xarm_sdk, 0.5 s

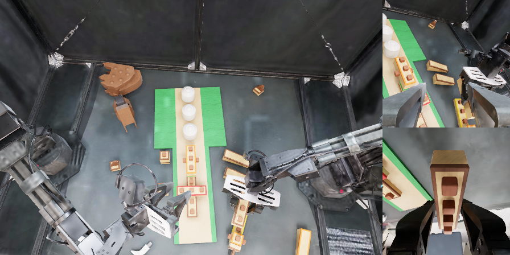R -133 -165 83, -26 9 -96, -27 -96 -2, 31. L -125 16 240, 70 -59 -39, -40 -79 47, 50. Camera -260 -17 867, 44 2 -90, 8 -100 1
right.set_servo_cartesian([-132.7, -164.6, 83.3, -178.6, 15.8, -15.1])
right.set_gripper_position(426)
left.set_servo_cartesian([-124.9, 15.8, 240.2, 129.6, -52.1, 16.7])
left.set_gripper_position(676)

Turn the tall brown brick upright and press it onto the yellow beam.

right.set_servo_cartesian([-136.4, -172.0, 74.4, -179.7, 15.6, -15.5])
right.set_gripper_position(0)
left.set_servo_cartesian([-124.9, 15.8, 240.2, 129.5, -52.0, 16.8])
left.set_gripper_position(673)
